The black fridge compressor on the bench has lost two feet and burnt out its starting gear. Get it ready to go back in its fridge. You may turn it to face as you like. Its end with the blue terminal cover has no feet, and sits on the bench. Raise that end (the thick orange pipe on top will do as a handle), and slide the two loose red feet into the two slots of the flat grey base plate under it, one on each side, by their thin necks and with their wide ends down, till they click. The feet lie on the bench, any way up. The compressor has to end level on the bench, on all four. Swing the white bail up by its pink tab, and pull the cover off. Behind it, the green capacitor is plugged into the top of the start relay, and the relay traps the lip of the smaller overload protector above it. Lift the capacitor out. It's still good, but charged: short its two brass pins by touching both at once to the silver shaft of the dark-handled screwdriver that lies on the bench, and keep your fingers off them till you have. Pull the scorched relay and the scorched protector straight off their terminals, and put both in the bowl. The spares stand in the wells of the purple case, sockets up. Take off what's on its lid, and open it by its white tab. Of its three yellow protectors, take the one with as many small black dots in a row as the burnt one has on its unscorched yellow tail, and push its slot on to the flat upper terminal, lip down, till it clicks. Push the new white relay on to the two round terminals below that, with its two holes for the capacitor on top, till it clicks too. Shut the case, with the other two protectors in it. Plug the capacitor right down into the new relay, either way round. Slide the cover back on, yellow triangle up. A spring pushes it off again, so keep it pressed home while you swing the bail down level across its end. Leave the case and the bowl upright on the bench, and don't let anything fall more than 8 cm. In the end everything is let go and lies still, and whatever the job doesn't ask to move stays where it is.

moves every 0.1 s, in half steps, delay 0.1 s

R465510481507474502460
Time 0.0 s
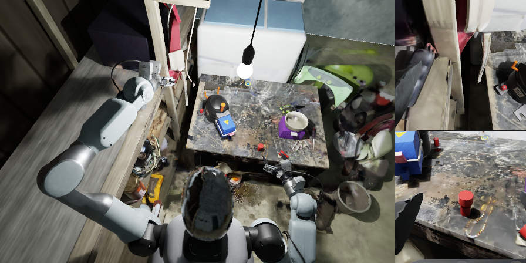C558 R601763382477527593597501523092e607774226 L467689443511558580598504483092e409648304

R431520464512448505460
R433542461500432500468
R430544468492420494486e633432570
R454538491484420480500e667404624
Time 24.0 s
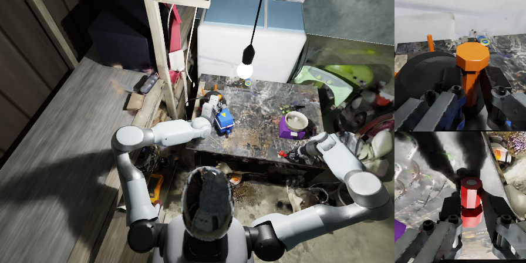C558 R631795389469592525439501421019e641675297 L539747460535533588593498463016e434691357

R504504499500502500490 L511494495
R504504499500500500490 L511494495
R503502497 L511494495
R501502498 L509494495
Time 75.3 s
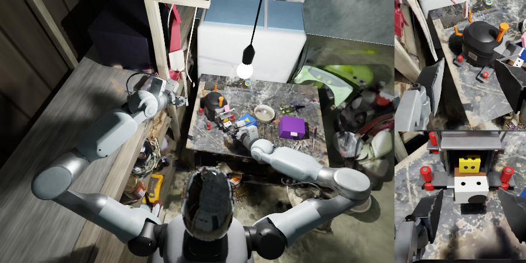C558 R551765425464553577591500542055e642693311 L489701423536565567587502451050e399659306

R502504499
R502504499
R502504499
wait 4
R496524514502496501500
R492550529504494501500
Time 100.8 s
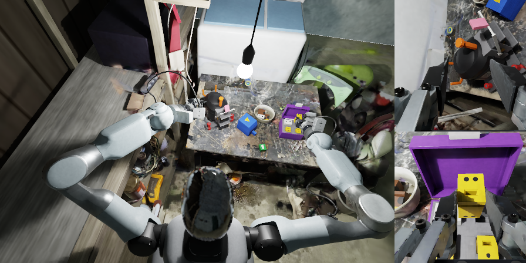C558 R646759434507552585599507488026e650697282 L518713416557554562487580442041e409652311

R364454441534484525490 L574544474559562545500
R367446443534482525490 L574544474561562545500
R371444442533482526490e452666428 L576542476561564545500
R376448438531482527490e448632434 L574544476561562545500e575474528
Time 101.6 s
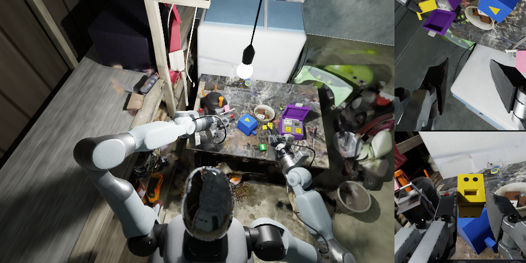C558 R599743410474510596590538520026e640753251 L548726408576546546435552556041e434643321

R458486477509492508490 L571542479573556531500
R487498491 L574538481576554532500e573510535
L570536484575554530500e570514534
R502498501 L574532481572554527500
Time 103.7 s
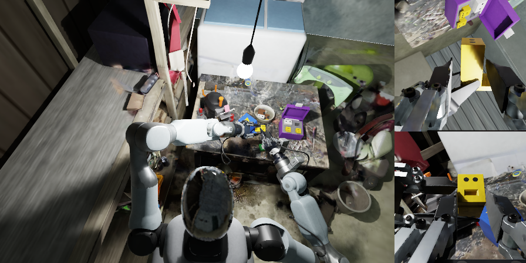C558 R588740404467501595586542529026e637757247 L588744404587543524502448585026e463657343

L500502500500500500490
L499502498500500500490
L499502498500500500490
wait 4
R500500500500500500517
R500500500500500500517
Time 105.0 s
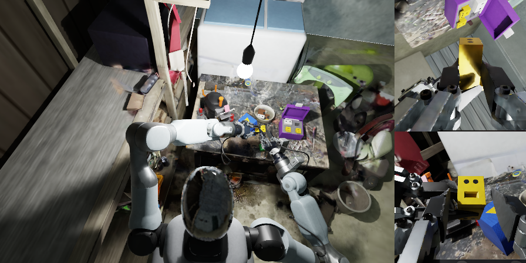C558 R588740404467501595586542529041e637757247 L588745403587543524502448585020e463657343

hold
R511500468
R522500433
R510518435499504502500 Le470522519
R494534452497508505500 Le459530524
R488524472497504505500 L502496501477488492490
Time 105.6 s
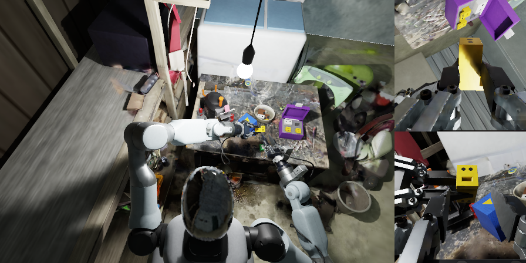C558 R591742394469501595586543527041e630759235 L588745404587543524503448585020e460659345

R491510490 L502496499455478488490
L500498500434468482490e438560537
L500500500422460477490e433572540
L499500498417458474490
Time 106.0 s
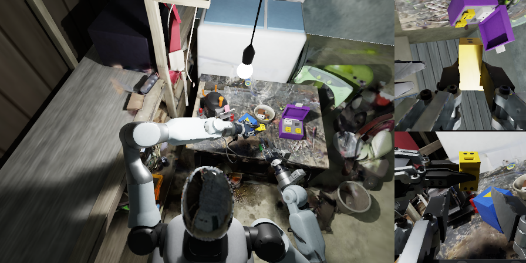C558 R590744392470502595586544526041e627759232 L588745404587543525485476596019e453665349

L499498496418460476490
L498498494416460476490
L499496496417460474490
L497496497420462475490
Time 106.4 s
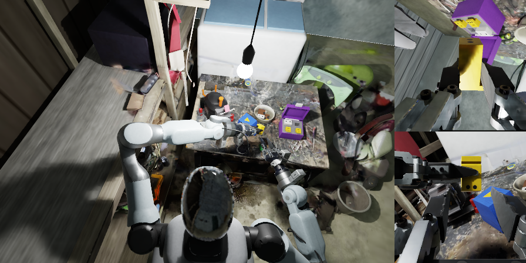C558 R590744392470502595586544526041e627759232 L588745404586542527455540580019e445677354

L496498495420464475490
L499492496438472480490
L497492497456480486490
L497488497478492490490
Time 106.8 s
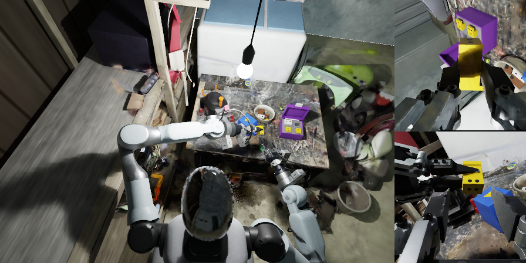C558 R589744392470502595586544526041e627759232 L588746404586544528449580530019e441687358

L497490497494500495490
L496492495
L498490494
L498492494
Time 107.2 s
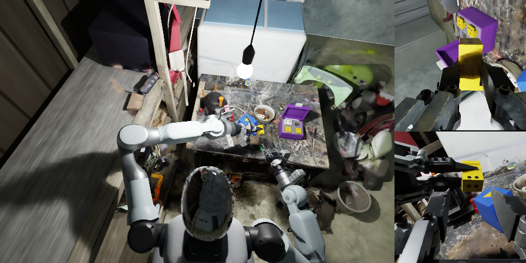C558 R589744392470502595586544526041e627759232 L588746404585543529451585519019e440689358

L498490494
L497496497
hold
hold
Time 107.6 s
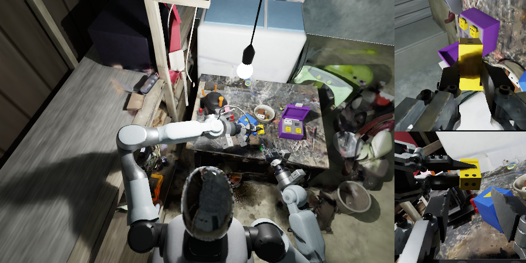C558 R589744392470502595586544526041e628759232 L588745404586543528451585520019e439690358

hold
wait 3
R494500523
R489502547501500504500
R486500552
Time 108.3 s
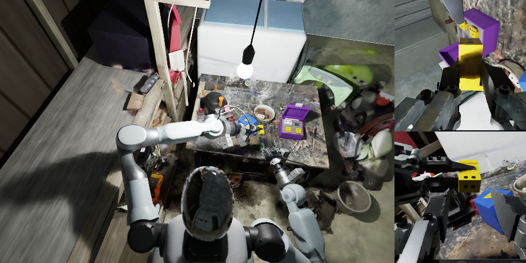C558 R589744395471501596585545526041e629760235 L588745404586543527452585520019e439690358

R487504548
R491500528499498498472
R498502509499498498472
R501502502500500500479
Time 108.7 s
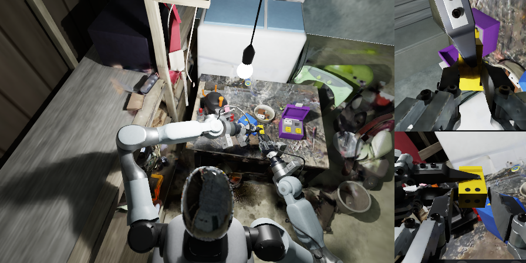C558 R587744402470501595585546526030e634760244 L588745404586543527452585520019e439690358

R501500502500500500488
R501500502500500500488
R500500500500500500488
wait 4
L502500499500500500522
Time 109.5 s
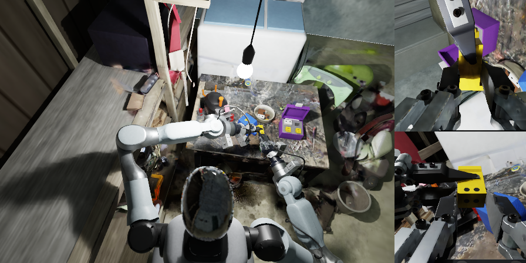C558 R586744402470501595585546526026e634760244 L588745404586543527451585520019e439690358

L502500499500500500522
L500500500500500500517
L500500500500500500506
hold
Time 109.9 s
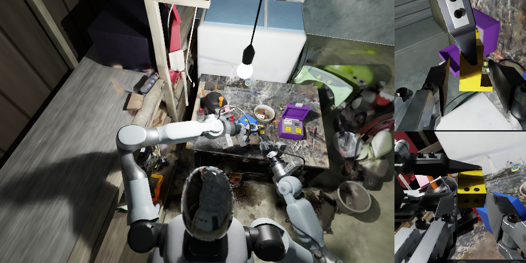C558 R586744402470501595585546526026e634760244 L588745403586542527452585521039e438690358

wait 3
L464480490
L427462477502502501500
R471518517496494485490 L407440475534516509500
R442538531492490471490 L410434470563530517500
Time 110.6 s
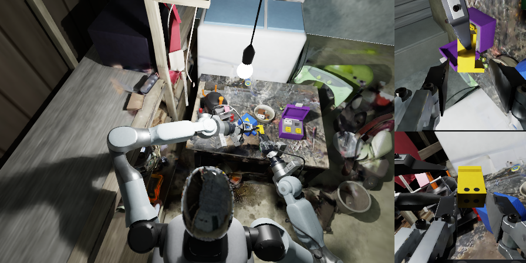C558 R586745403469502595586544527026e635759247 L578740402586542528451583526039e430686353

R414552541490484459490 L417434474579538523500e434424430
R401560547487482454490 L424438476587542527500e446426428
R398562550486480452490 L427440479589542528500
R399558552488480451490 L429442483589542526500
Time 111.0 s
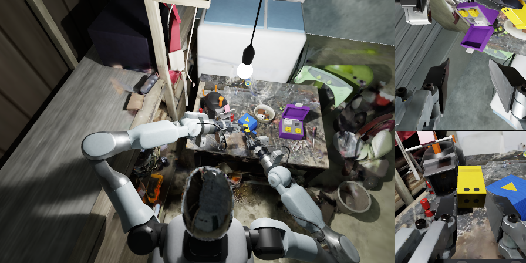C558 R569756412463520591592520533026e643753266 L562726397587540527456542579039e416673340

R418546555492486465490 L442454486568532520500
R431532557496490478490 L454464491550522515500e471472450
R455522561497496488490 L477482492526512509500e490478472
R469516559e479506571 L491494498507502502500
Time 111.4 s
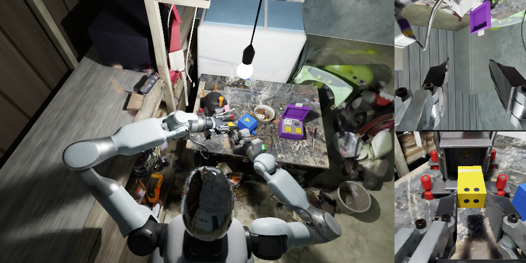C558 R554765421461534586591501541026e639760287 L552717395588540527472497596039e409668330

R488508537e497490538
R499506513
hold
hold
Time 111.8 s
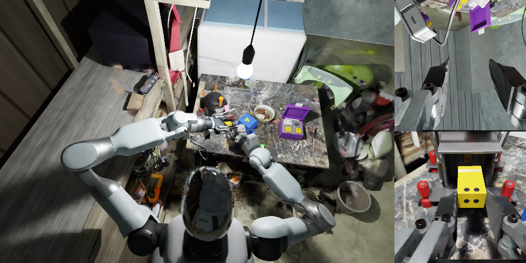C558 R550767428461535585591500542026e636761296 L551716394588540527473494596039e408667329

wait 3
R496500514
R489500526501500502490
R484500530
R485502527e499484532
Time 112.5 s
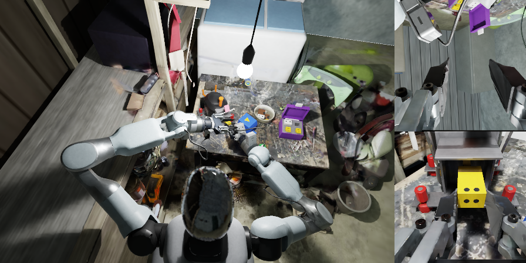C558 R549767432461534586591501541026e634762298 L551716394588540527473494596039e408667329

R486502525e504476530
R492502523
R492502521
R490502524
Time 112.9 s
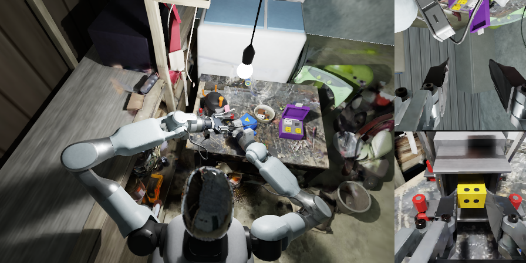C558 R546767436461534585591501541026e634760304 L551716394588540527473494596039e408667329

R494502514e501486516
R499502504e507484508
hold
hold
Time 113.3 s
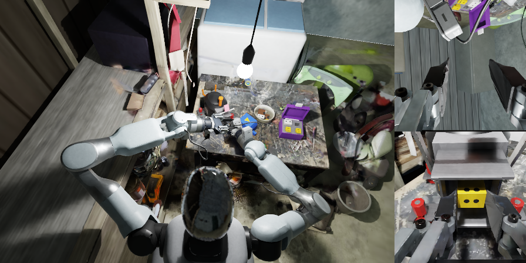C558 R545767439461534585591501541026e633759307 L551716394588540527473494596039e408667329

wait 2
R503502497
R503502497500500500514
R501502498500500500514e508488500
R501500498500500500512e506490500
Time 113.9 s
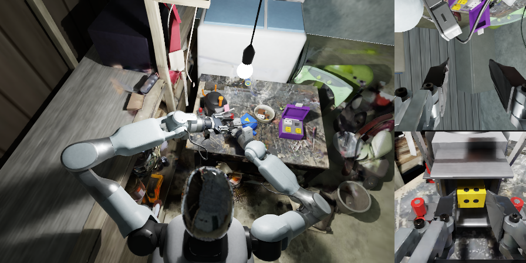C558 R546767439461534585591501541031e634758306 L551716394588540527473494596039e408667329

R499498498500500500505
hold
hold
hold
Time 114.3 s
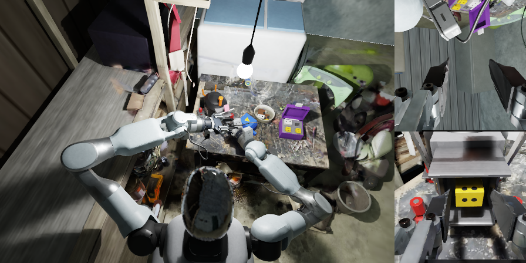C558 R546767439461534585591501541039e635757306 L551716394588540527473494596039e408667329

hold
R513490471
R527478442
R567478445501508498518
R593484461501514498518
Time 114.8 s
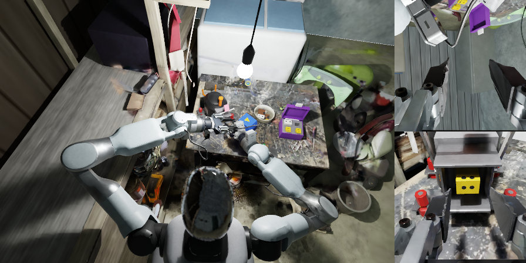C558 R550765432462534586592502540041e639753300 L551716394588540527473494596039e408667329

R620498484499520498513
R631504500498524499505
R639510506498526499500
R642508507499526498500
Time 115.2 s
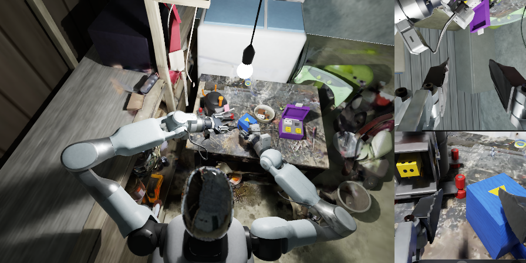C558 R571764428473535589596501529056e646744289 L551716394588540527473494596039e408667329

R643512506499528498500
R643512506498528499500
R642514503498526499500
R644510502499526496500
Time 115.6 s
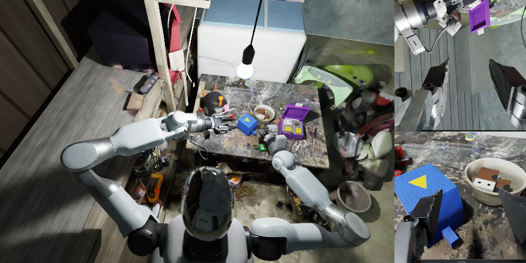C558 R602767430492536593600502508057e651734280 L551716394588540527473494596039e408667329

R644516496497526497500e507472473
R642518494498526499500e505476476
R621516494498524499500
R600512494499520498500
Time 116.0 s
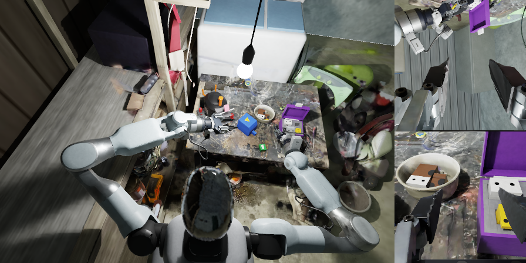C558 R626769429507538592600501492057e652727275 L551716394588540527473494596039e408667329

R553504497500510500500
R522504498
hold
hold
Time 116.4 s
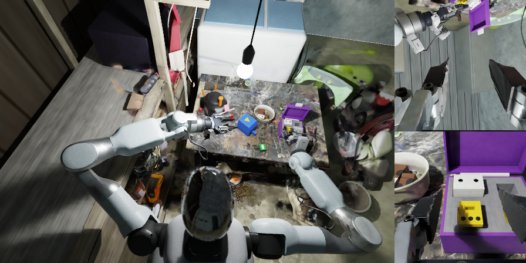C558 R639771428515539591599500484057e652725274 L551716394588540527473494596039e408667329

hold
R506514521
R508532543
R507536546
R509530539
R508522535
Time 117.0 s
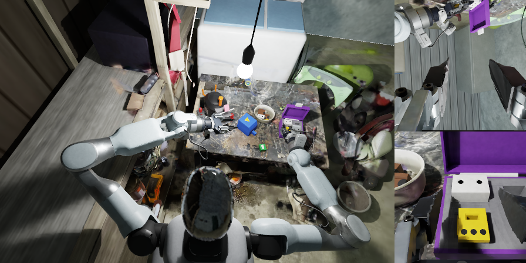C558 R640776435515538591599500484057e650737279 L551716394588540527473494596039e408667329

R508524535
R504514522500502500472
R502506508500502500472
R500502500500500500479
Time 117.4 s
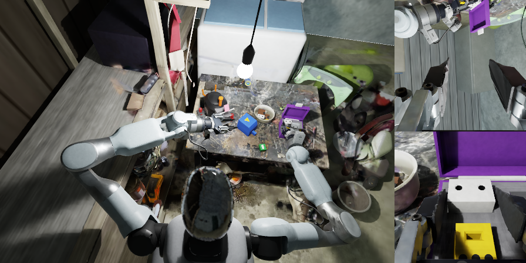C558 R641780441515538591599500483046e648743283 L551716394588540527473494596039e408667329

R500502500500500500488
R500502500500500500488
R500502500500500500488
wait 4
R500490500 L524520510494496514511
R500478500 L547538520486492529511
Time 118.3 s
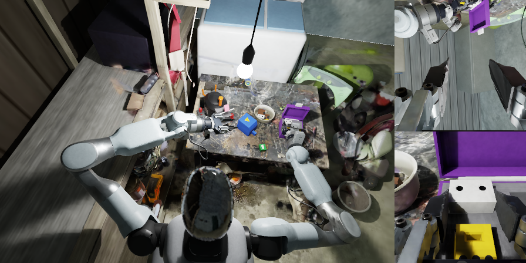C558 R641779441515538591599500483042e648743283 L551718395587542527472494596041e410666330

R501460502 L558532521488492531508
R499444504 L551522525491490528500
R500436506 L528512517496494516500
R500438506 L511494509
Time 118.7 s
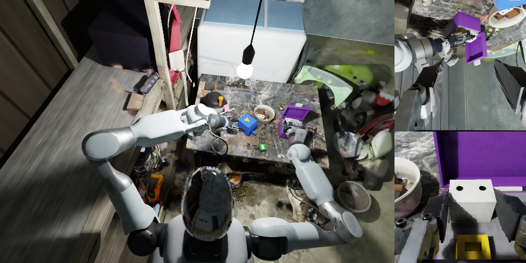C558 R641774441515540591599500483042e648741283 L561726398575561527468497595050e427658335

R502430506 L500494506e506488492
R502418508 L499496502e508486491
R475414493506494507490
R445416476508488514490
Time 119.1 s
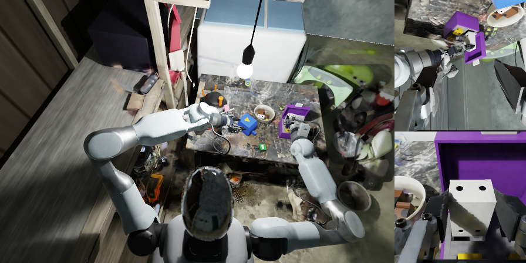C558 R640763441514540591599502484042e649737283 L561725399574561528467496594050e429656335

R414428456508482521490
R395438447508478527490
R389446440506476527490
R389448440505476526490
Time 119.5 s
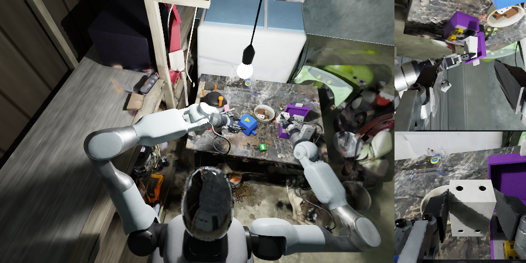C558 R626751434499537593598518494042e652726276 L561725398574561528467496594050e429656335

R389450440503476524490
R389452439499476525490
R390456438497476526490e480396475
R391452440497476526490e481424476
